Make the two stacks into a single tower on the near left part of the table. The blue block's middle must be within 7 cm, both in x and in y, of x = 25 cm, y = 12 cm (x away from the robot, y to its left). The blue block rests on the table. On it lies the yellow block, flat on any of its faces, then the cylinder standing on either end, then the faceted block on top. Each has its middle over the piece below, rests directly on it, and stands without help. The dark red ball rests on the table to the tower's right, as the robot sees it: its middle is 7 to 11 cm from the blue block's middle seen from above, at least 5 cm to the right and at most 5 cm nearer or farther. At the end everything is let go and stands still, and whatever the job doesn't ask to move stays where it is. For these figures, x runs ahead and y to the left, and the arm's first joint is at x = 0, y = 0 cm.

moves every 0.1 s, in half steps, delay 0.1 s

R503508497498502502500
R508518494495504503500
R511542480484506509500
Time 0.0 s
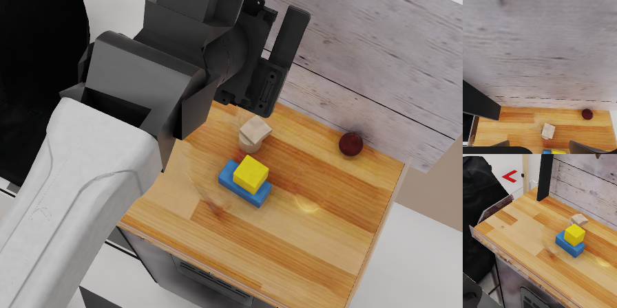C570 R504643324529571564590501457074

R514568466474510515500
R513590452465512521500
R510602447460512524500
R502590453465510521500
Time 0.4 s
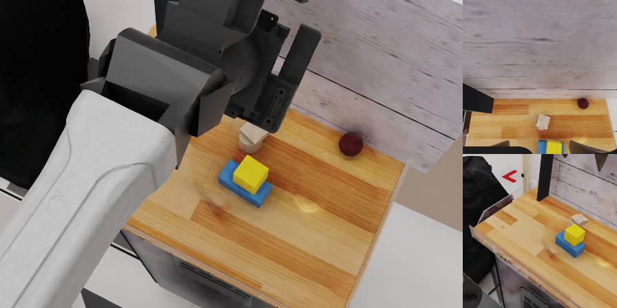C570 R507650319528580553588501452074

R497594450465510521500
R494600443462510522500
R495602439462510524500
R496598448466510521500
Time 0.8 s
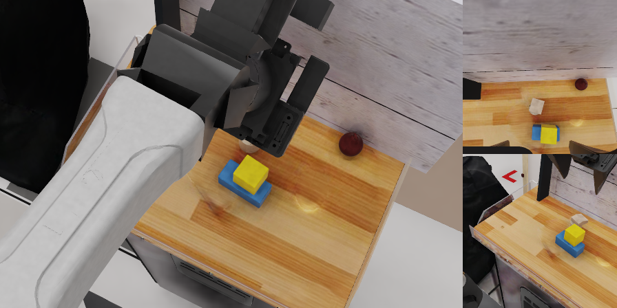C570 R508659314524588540586501448074

R493586457474506517500
R492578465478504514500
R493572470483504511500
R492564472483504511500
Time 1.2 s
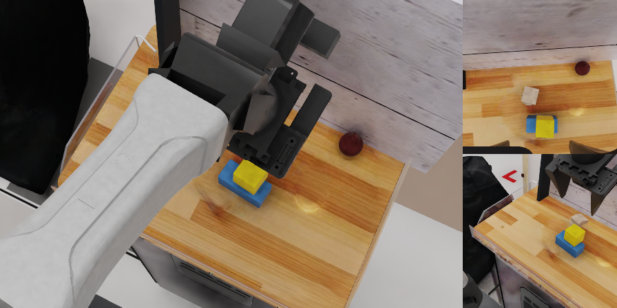C570 R508667311521592534585500447074

R491558469483504511500
R494556474486504509500
R494556474488504509500
R492556473486504509500
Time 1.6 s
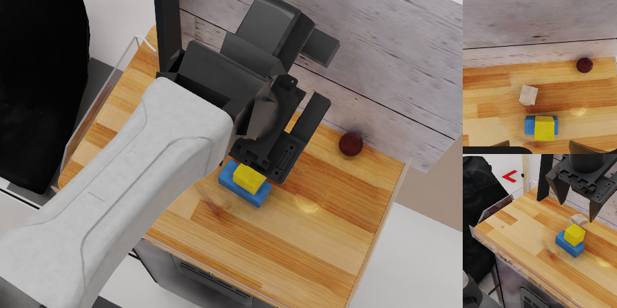C570 R508670311520592533584500446074

R490556473486502509500
R489550475488502509500
R490544473488502508500
R489540475488502508500
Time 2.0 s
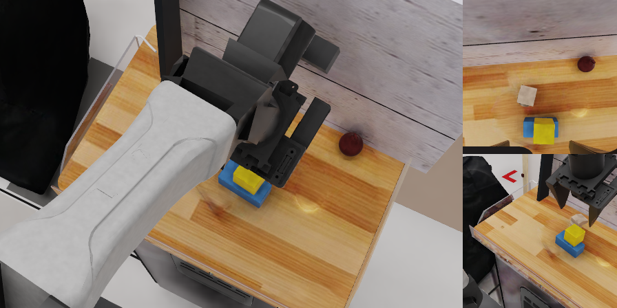C570 R508672311520592532584500446074

R489538475488502508500
R489538475488502508500
R489538475488502508500
R493530478490502508500
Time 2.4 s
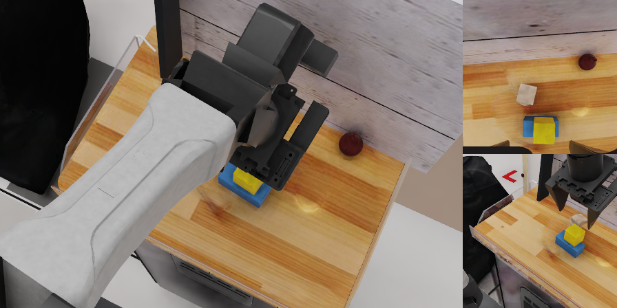C570 R508674310519593531584500446074

R497516487493502505500
R497506495
R497504497
R497502497
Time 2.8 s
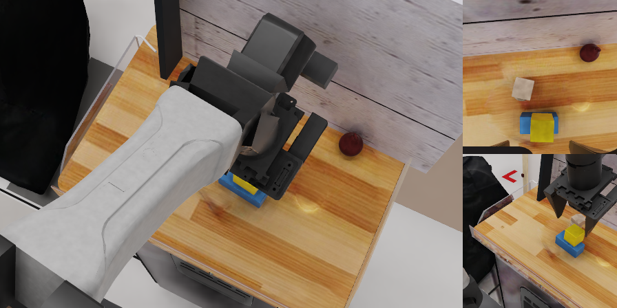C570 R507677308518595527584500445074

R497502497
hold
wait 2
R500516502
R501532504
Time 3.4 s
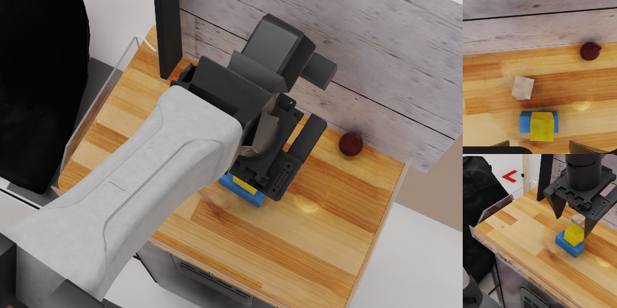C570 R507678307517595527584500445074

R503546507
R503548505500498500500
R501532504
R501526504
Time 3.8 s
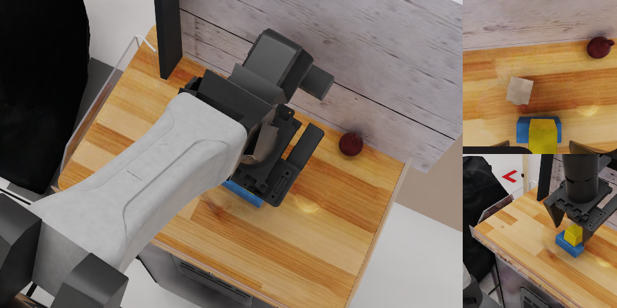C570 R507686307516595525584500445074

R503522507
R503518507
R501518504
R505516507
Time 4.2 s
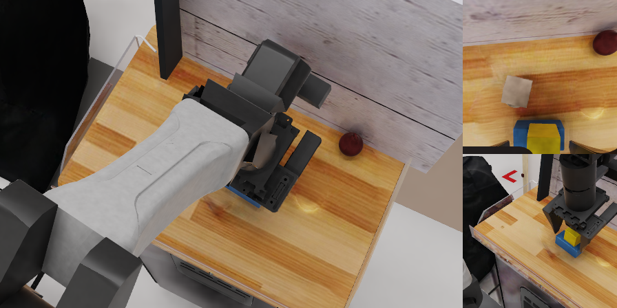C570 R507689307516595525584500445074

R505516507
R503512507
R505512507
R506512510
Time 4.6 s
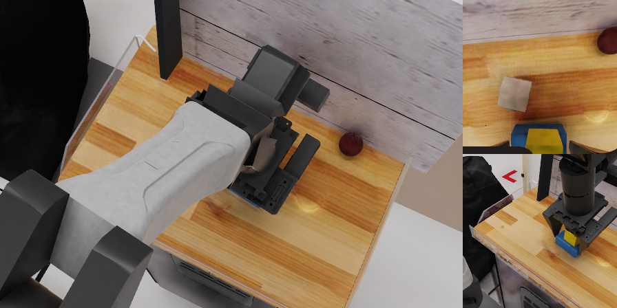C570 R507692308516595525584500445074

R504512509
R503506507
R503502507
R505498507
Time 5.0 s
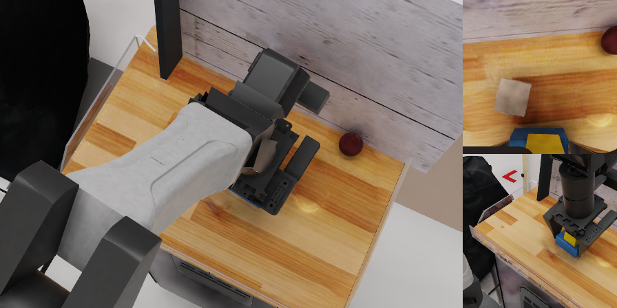C570 R507694308516595525584500445074

R505498507
R505498507
R505498507
R503498507
R501498504
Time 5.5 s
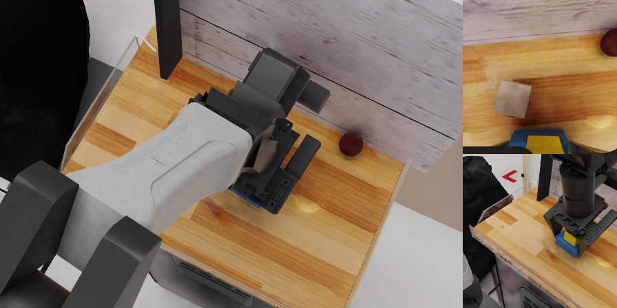C570 R508693308517595526584500445074

hold
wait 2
R500498502502498498471
R502498502502498498471
R500500500500500500483
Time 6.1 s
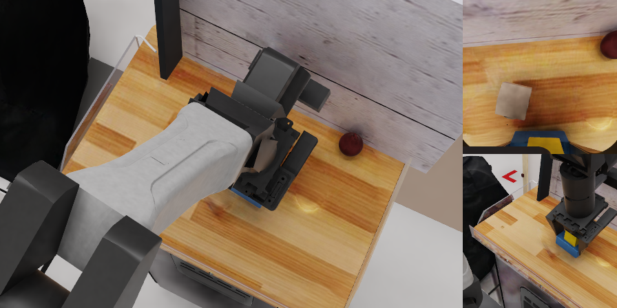C570 R508693309517595527584500446061

R498500500500500500485
R498500500500500500485
R498500498500500500485
R505484507505500497490
R510468519509500496490
R509448516509500496490
R509430514507500495490
R511424517507500495490
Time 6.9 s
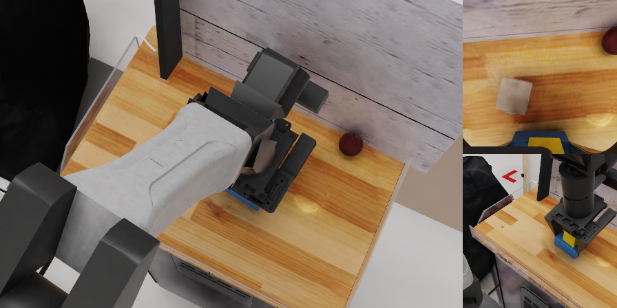C570 R506692307515596524584500446061

R512430517507500495490
R511450517507500495490
R512464517510500494490
R514468522510500494490
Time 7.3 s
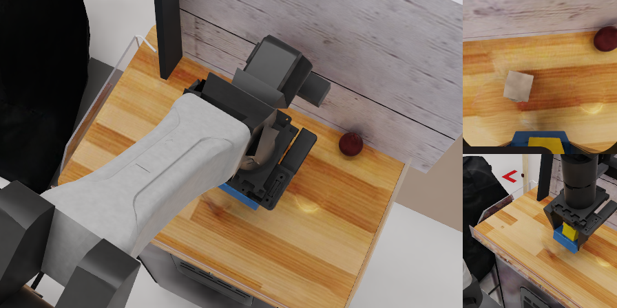C570 R506687306514596523584500446061

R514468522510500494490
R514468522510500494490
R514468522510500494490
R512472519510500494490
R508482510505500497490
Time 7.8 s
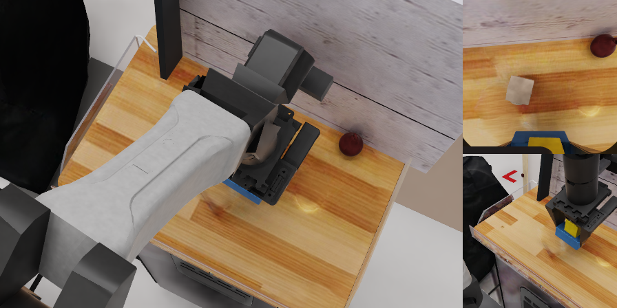C570 R508684309516595527584501446048

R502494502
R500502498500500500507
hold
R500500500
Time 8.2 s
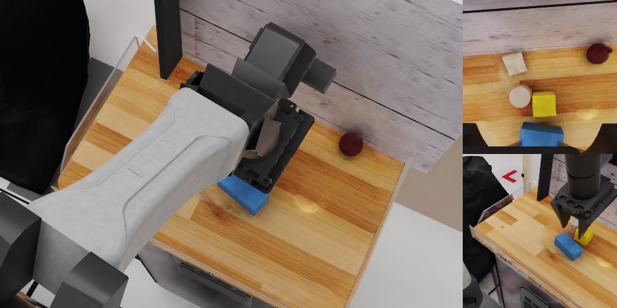C570 R508683309517595527584501446044

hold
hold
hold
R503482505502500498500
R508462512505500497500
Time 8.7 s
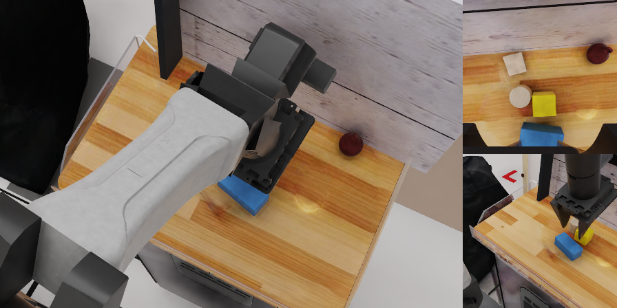C570 R508682309517595527584501446044

R503456503505506495510
R500460492507510495510
R497480479507518495519
R497496477508526494514
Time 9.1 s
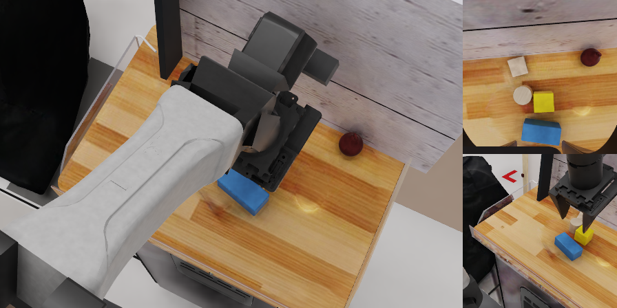C570 R508675309519593531583501445062

R498524475505524495512
R496544470498520500500
R496552470493516503500
R496548472493514503500
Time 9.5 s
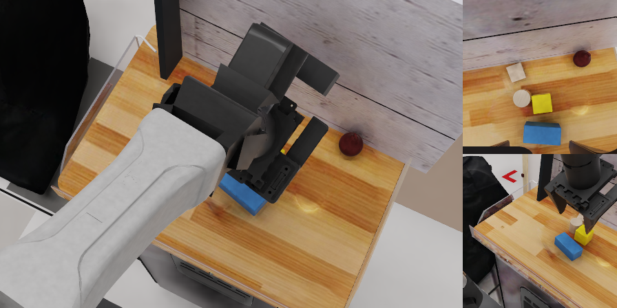C570 R508676309524590535579502439074

R498544475494512501500
R498542475492510500500
R499540477492508500500
R499540477491508502500
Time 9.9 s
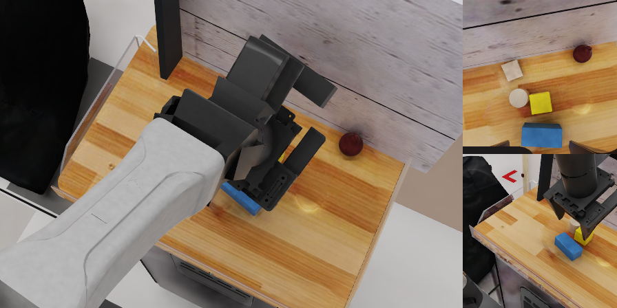C570 R508679309526590535578502437074

R497538477491506502500
R495536476489506504500
R495534476489506504500
R497532477489506504500
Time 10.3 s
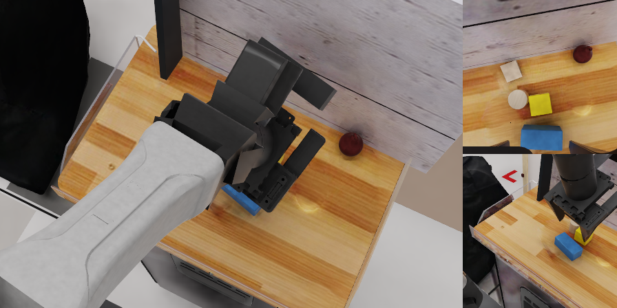C570 R508680309526590536578503437074

R497532477489506504500
R497532477489506504500
R497528479491506502500
R499516487496506501500
R501506494
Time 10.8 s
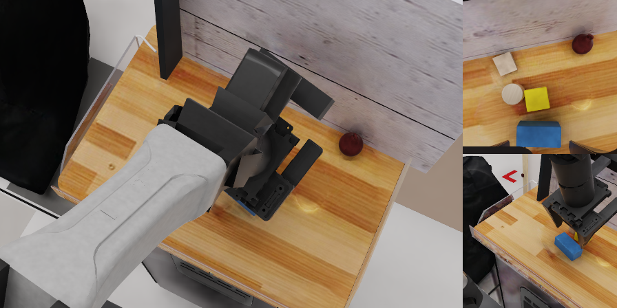C570 R507684306525591532577501436074

hold
hold
hold
hold
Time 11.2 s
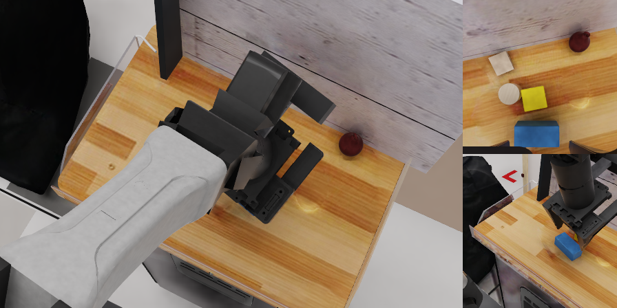C570 R508684306526591531576501435074

R497514503500498502500
R497526505498496502500
R493534503
R492532500
R494520501
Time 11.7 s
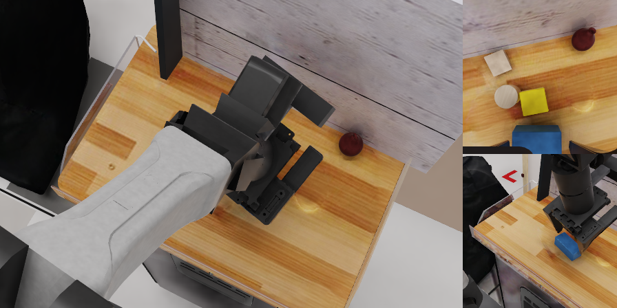C570 R508689306526592530576501435074

R495516503
R497514505
R495516503
R494512501
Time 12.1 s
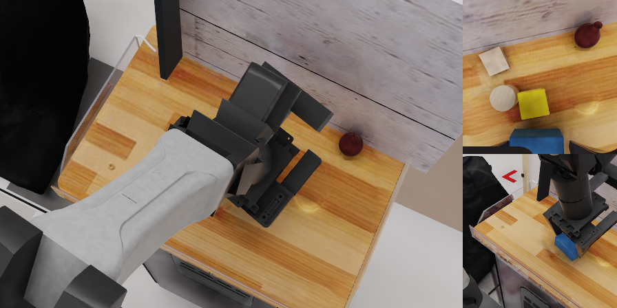C570 R508692306526592530576501435074

R495512503
R498512508
R497512505
R495506503
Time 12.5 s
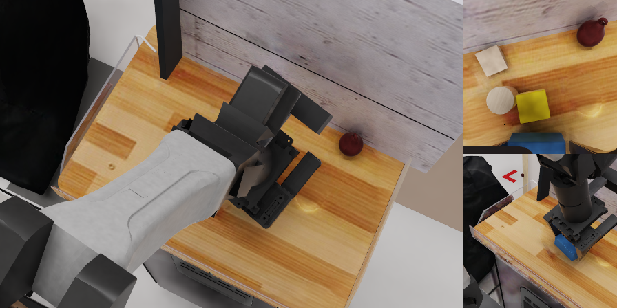C570 R508694307526592530576501435074

R495502503
R497500505
R497498505
R497498505
R497498503
R497498503
R499498504
R499498504
R499498504
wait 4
R500498502502498500471
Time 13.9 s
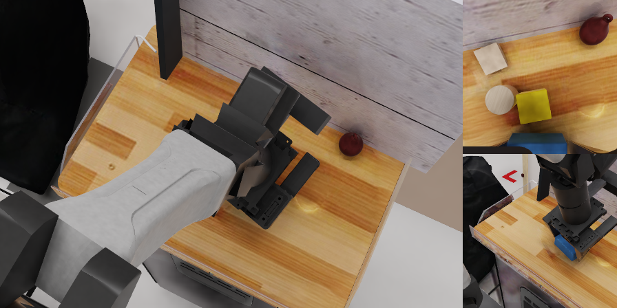C570 R508694306525592530576500435074

R500498502502500500471
R500498502502500500483
R502498502502500500484
R502498500502500500484
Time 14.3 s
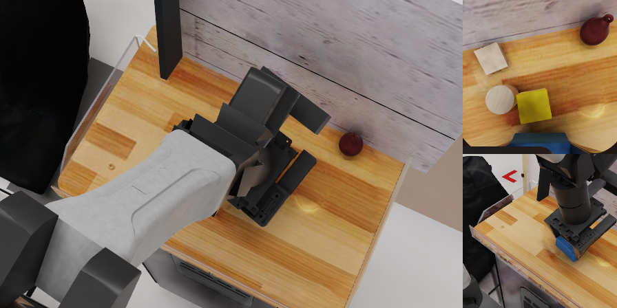C570 R508694306525592530576500435061

R502498500502500498484
R506482512505500497490
R510466519510500494490
R511446517507500495490
R509428514507498495490
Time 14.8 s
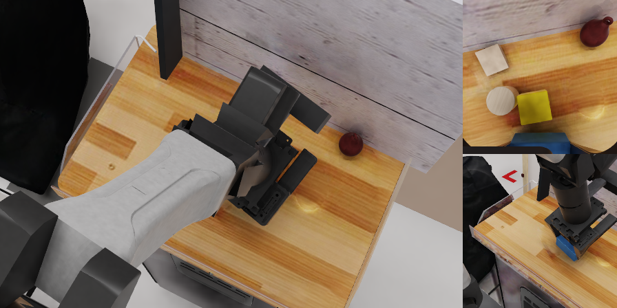C570 R508693306525592530576500436061

R508430510507498497490
R503442505502498498490
R502462502
R505474507
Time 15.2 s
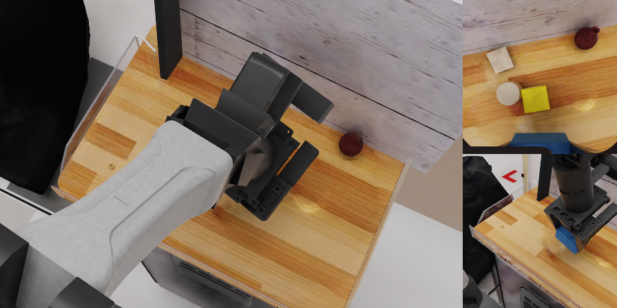C570 R507687305523593528577500436061

R508476512507500495490
R508476512507500495490
R508476510507500495490
R508476510507500495490
R508480510505500497490
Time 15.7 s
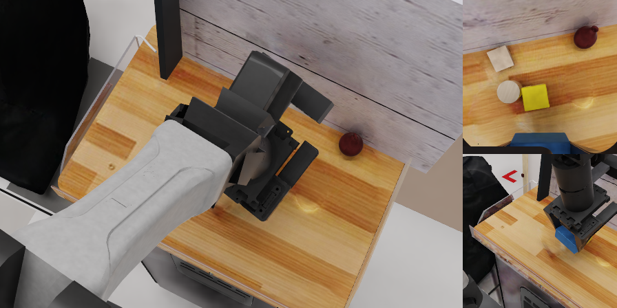C570 R507685306524592529577500436061

R506488508
R502496502
hold
hold
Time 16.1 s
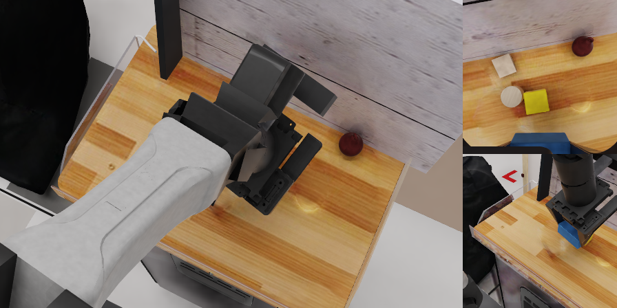C570 R508684307525592531577500436061

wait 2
R480502506500494500490
R460502513500488500490
R434502520500480500490
R420504517500478500490
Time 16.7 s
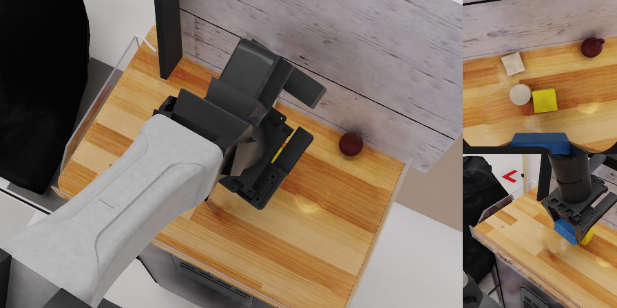C570 R503683310523591534582501443061

R418510510498482502490
R417516504496484501490
R416524497491484502490
R415526495492484500490
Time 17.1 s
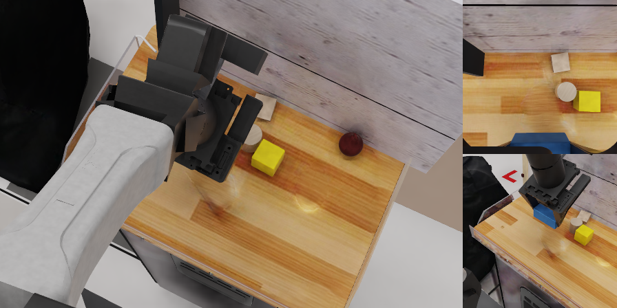C570 R491681315517590539589502455061

R445524489492492500490
R449530488492492498490
R453534491492492498490
R446538492490490498490
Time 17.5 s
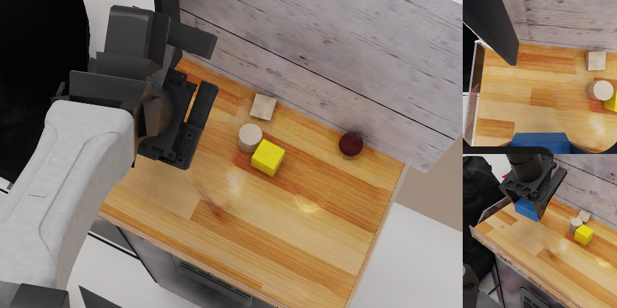C570 R479681318512590541594503465061

R468538489490496498490
R486550482488502497490
R498556483491504496490
R497564477489504495490
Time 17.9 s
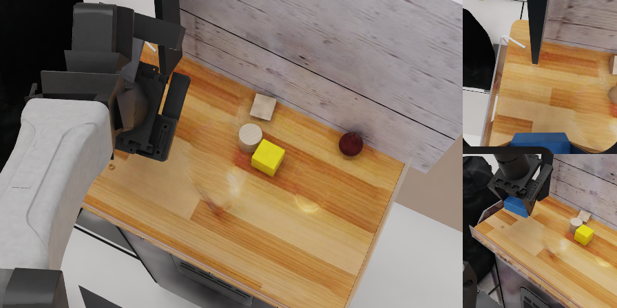C570 R473683321510590543596504471061

R500558471486504497490
R502552472486506497490
R503548476488506497490
R503550476490506498490
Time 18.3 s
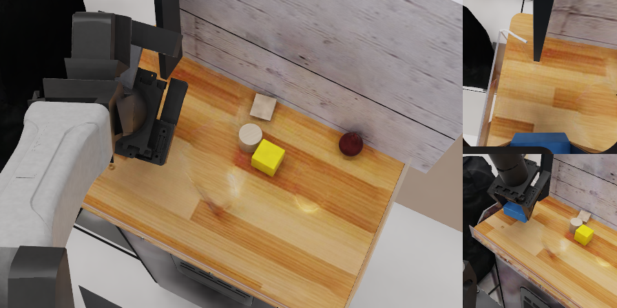C570 R473687320510590543596503471061

R504548474488504497490
R504548474488504497490
R503548476488504497490
R504546474488504497490
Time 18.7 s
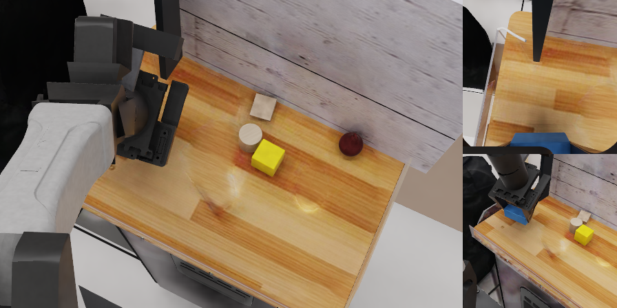C570 R473689321510590543596503471061

R505540470488504497490
R504536472488504497490
R504532474488504497490
R504532474490504498490
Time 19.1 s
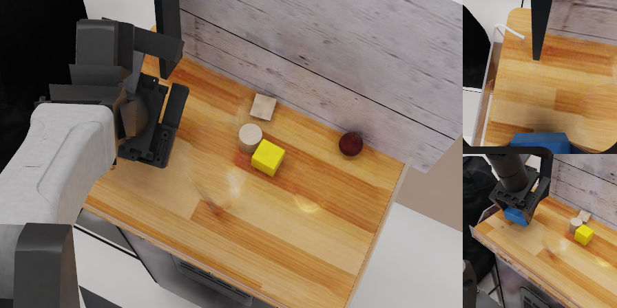C570 R473690321510590542596503471061

R504532474491504496490
R503526478491504496490
R503516486495504497490
R503506497
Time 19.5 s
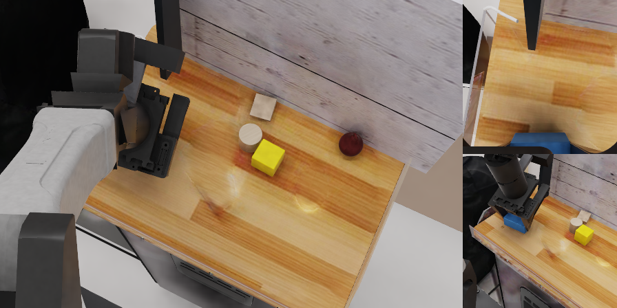C570 R473694318512592538595501470061

hold
hold
hold
R498500500500500502514
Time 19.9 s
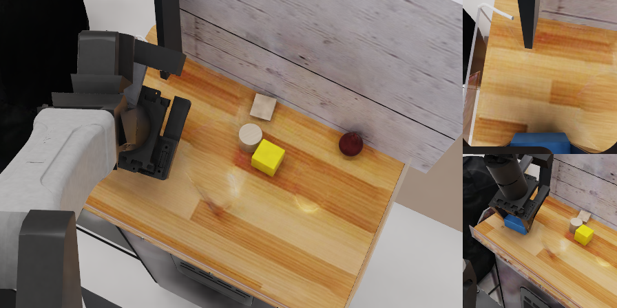C570 R473694318512592538595500469061

R498500500500498502514
R498500500500498502512
hold
hold
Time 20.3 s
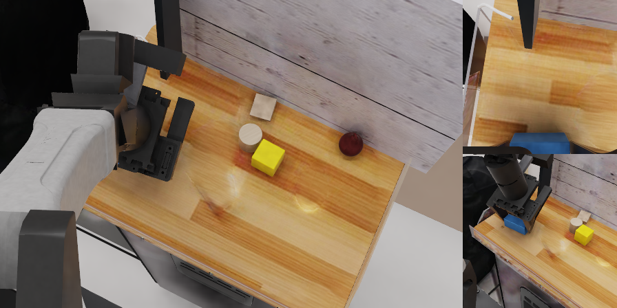C570 R473694318513592538595500469074

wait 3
R500470518508500500500
R499440539518500500500
R501408533515500499500
R501378531513500499500
R512390519514494501500
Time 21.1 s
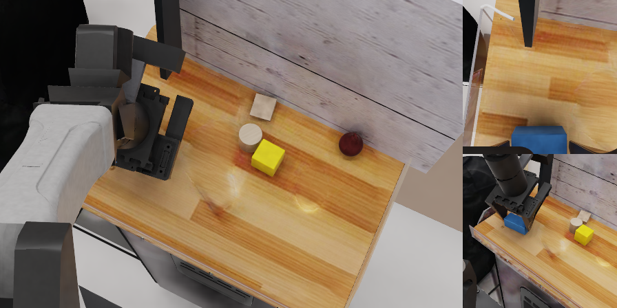C570 R473687316512593535595499469074

R525416506514486501500
R544444496516474502500
R560456499522464503500
R567462503528456502500
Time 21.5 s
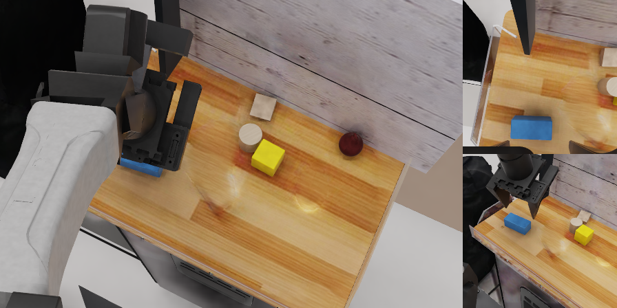C570 R479678316508591542597503475074

R563474494528448502500
R561482491528442502500
R562478498531440499500
R564474506536438496500
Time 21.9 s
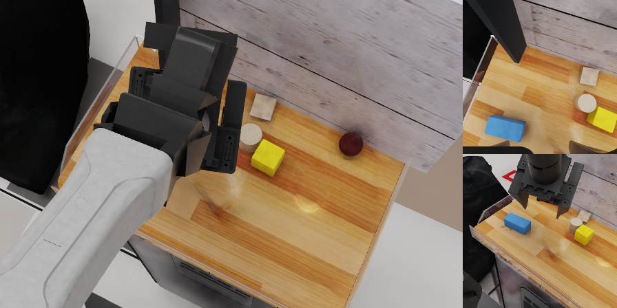C570 R492676314496585553600508495074

R567472511538438494500
R573472515537438492500
R580464520540440489500
R561460528536452486500
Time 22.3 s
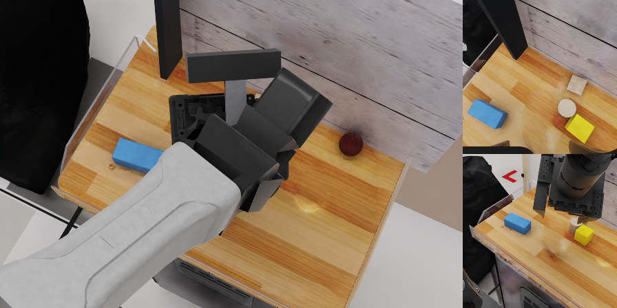C570 R503676312479577560597510520074

R566460527537454482500
R573464521535452483500
R570468518531464482500
R573472515531460482500
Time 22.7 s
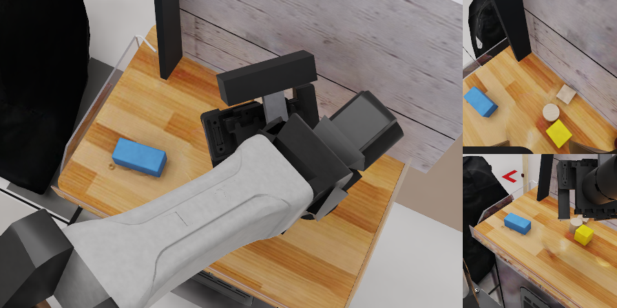C570 R513675312468569565592505539074

R569472503528456486500
R562484498526456496500
R545492494524456501500
R524508510524466495500
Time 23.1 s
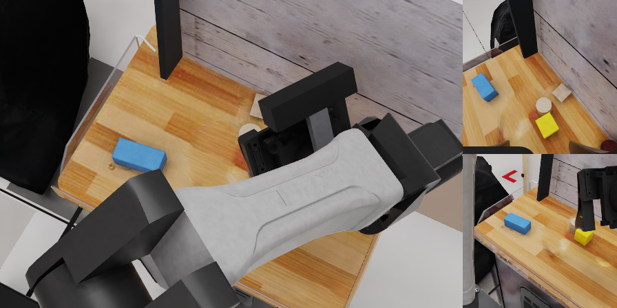C570 R517674309449562560582513556074

R525520524524478485500
R517520526520486486500
R506520520512492494500
R499518512504494499500
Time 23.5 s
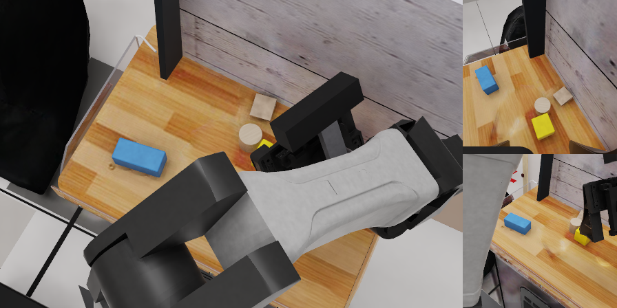C570 R520678311447559561577503564074

R494518509
R491516510
R490518510
R490518508
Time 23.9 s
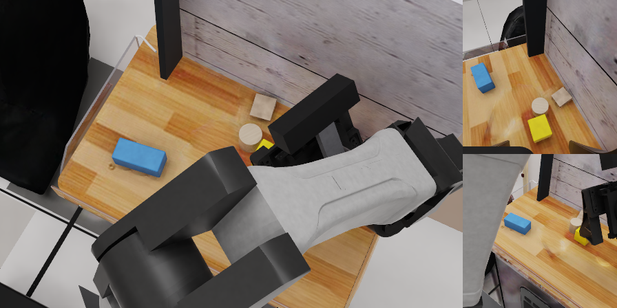C570 R519680313447559561576501565074

R490520508
R490518506
R491512502
R494506501
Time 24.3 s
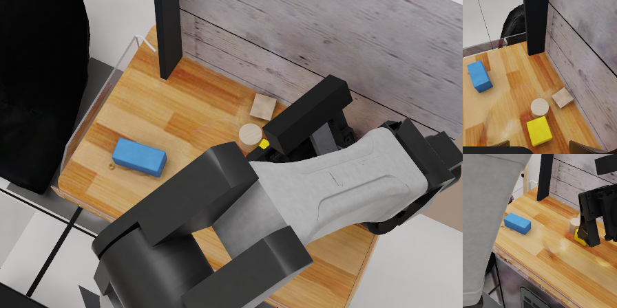C570 R518683313446558561576501566074

R496504501
R498504502
R496504501
R498502502
